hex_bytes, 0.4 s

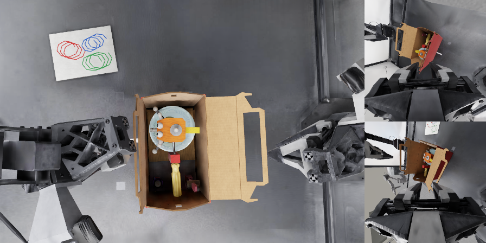R 192 551 -12, -73 68 -7, 63 71 32, 31. L -61 518 -20, 48 88 -3, -82 44 -35, 33. Camera 867, 7 100 6, 100 -7 0

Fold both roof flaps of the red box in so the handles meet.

7CC901827845839A115C77F17E3845775787A1364F
